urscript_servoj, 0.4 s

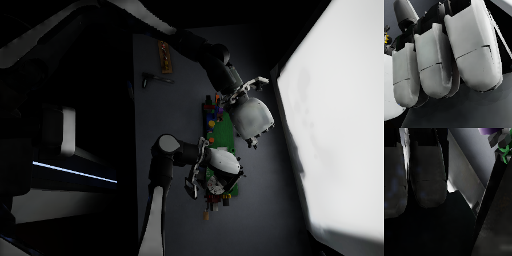R joints -16 -96 61 -78 -89 -3, 443 -106 140, 3 -26 -97, -100 7 -5, 58, tips 31 114 71, 34 30 78, 22 72 5, 35 72 -11, 50 70 -24. L joints -3 -77 84 -42 33 137, 542 54 233, -21 -12 -97, 41 -91 2, 92, tips 28 -133 75, 33 -12 79, 19 -71 12, 34 -70 -2, 41 -78 -26. Camera 358 -130 866, 3 29 -96, 99 -11 0
servoj([-0.2838, -1.6768, 1.0588, -1.3579, -1.5521, -0.0444]) # right
rq_move(100) # right
set_thumb([0.031, 0.114, 0.071]) # right
set_index([0.034, 0.030, 0.078]) # right
set_middle([0.022, 0.072, 0.005]) # right
set_ring([0.035, 0.072, -0.011]) # right
set_little([0.050, 0.070, -0.024]) # right
servoj([-0.0439, -1.3479, 1.4580, -0.7321, 0.5679, 2.3891]) # left
rq_move(4) # left
set_thumb([0.028, -0.133, 0.075]) # left
set_index([0.033, -0.012, 0.079]) # left
set_middle([0.019, -0.071, 0.012]) # left
set_ring([0.034, -0.070, -0.002]) # left
set_little([0.041, -0.078, -0.026]) # left

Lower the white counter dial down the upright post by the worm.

servoj([-0.2837, -1.6751, 1.0578, -1.3592, -1.5475, -0.0414]) # right
rq_move(48) # right
set_thumb([0.030, 0.117, 0.071]) # right
set_index([0.034, 0.027, 0.078]) # right
rq_move(1) # left
set_thumb([0.028, -0.132, 0.075]) # left
set_index([0.033, -0.013, 0.079]) # left
